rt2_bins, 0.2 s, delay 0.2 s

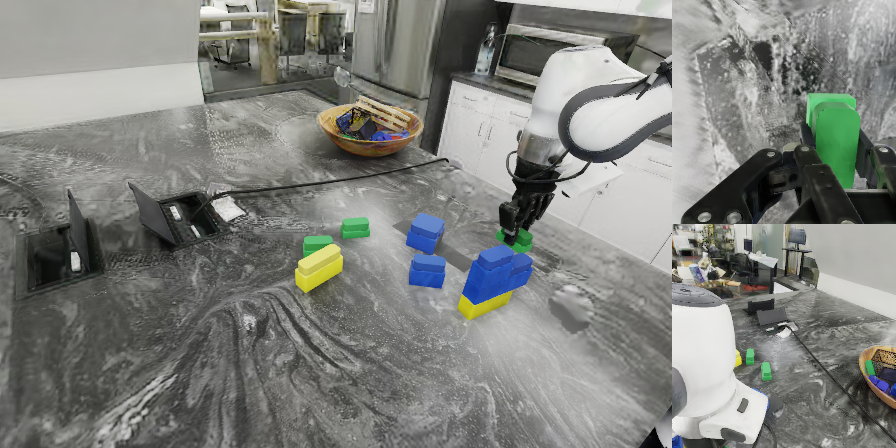R 380 -126 68, -4 3 -100, 43 90 0, 31. Camera 375 574 499, 43 -70 -57, -84 -55 4

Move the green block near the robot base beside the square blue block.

0 138 131 122 128 127 137 255
